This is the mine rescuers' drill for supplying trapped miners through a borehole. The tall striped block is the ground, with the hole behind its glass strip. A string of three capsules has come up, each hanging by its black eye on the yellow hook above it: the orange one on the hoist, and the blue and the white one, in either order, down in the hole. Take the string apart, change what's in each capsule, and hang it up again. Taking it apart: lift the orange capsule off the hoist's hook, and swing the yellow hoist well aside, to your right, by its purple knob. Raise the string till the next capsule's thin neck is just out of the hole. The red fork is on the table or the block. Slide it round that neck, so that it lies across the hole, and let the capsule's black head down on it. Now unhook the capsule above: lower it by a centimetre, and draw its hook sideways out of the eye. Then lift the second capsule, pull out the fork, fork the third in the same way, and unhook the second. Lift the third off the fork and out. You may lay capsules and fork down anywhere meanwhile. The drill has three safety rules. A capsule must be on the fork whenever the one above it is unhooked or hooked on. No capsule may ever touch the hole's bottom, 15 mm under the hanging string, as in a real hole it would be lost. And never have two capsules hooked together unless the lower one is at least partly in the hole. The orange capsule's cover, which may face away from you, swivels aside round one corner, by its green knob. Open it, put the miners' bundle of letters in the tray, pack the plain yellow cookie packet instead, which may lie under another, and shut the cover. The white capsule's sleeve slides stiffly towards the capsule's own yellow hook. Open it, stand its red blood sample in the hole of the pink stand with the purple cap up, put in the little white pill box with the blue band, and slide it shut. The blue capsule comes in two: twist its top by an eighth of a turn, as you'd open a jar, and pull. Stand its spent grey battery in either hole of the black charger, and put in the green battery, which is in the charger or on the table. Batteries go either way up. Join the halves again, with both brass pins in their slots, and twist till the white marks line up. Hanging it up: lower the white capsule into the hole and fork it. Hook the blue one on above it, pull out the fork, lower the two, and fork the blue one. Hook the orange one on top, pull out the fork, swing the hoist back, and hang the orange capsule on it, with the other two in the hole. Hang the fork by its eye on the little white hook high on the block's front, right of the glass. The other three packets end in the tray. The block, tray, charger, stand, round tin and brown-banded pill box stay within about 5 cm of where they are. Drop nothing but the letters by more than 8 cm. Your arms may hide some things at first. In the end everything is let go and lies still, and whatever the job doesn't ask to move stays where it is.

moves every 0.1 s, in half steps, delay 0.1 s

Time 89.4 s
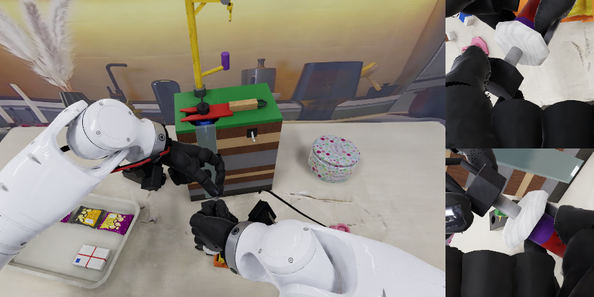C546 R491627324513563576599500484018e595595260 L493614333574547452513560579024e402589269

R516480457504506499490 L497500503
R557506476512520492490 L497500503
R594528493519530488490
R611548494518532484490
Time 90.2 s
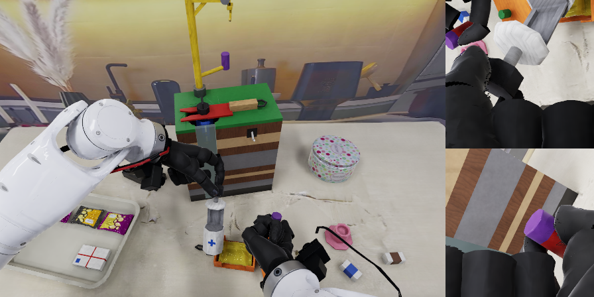C546 R525630321552537577584495446017e604591244 L493614333574548452513560579024e402588269

R618554501518534484490
R614550502518534484490
R609546506518534484490
R578538503513526489490
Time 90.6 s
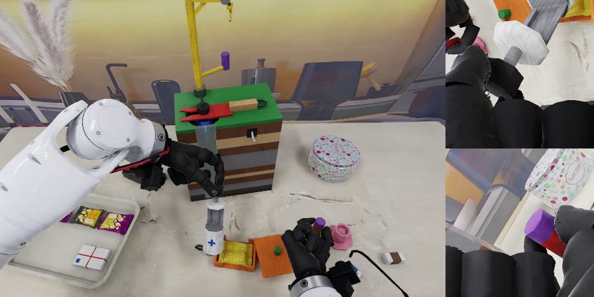C546 R549639323573518565567498426017e605592240 L493614333574548452513560579024e402588269

R555528502508516493490
R525516499503506497490
R506510498
R497506497
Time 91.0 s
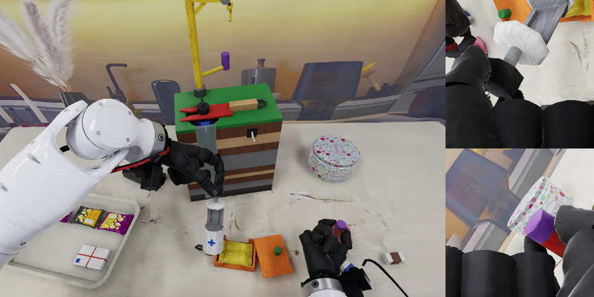C546 R559642323581510558559500419017e604593239 L493614333574548452513560579024e402588269

R497506497
R497506497
R497506497
R497506497
R497504497
R497504497
R497504499
R497504499
R497504499
R497504499
R497502499
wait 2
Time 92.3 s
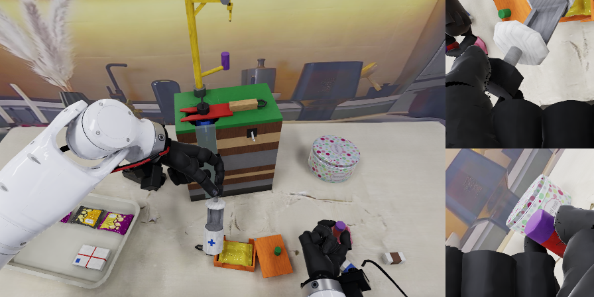C546 R559643323580511558559500419017e604593239 L493614333574548452513559579024e402588269

hold
R516506512
R533512525
R544510532
R541510531
R527512519
